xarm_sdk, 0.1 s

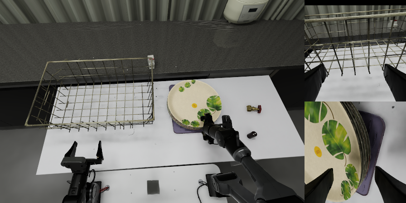R 260 -268 91, 51 4 -86, -85 -10 -51, 66. L 181 282 158, 99 -4 -15, -5 -99 -9, 100. Camera 4 5 865, 47 -3 -88, -6 -100 0
right.set_servo_cartesian([259.5, -268.0, 91.0, -149.1, -0.7, -83.8])
right.set_gripper_position(559)
left.set_servo_cartesian([181.3, 282.0, 158.0, -149.4, -80.0, -33.3])
left.set_gripper_position(850)

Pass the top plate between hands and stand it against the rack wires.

right.set_servo_cartesian([259.1, -268.3, 88.9, -148.9, -0.5, -84.4])
right.set_gripper_position(549)
